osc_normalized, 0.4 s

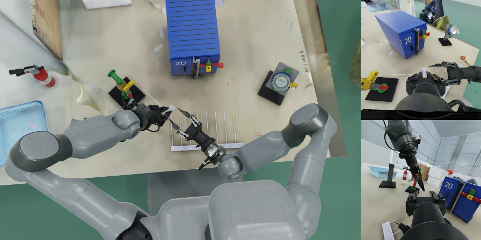R 414 86 122, 74 66 -13, 66 -69 29, 55. L 434 107 126, 35 -52 -78, -74 -67 12, 19. Camera 109 85 1492, 20 -1 -98, -8 -100 0

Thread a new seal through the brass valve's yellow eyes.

[0.059, 0.048, -0.012, 0.000, 0.000, 0.000, -0.26, 0.000, 0.000, 0.000, 0.000, 0.000, 0.000, 1.00]
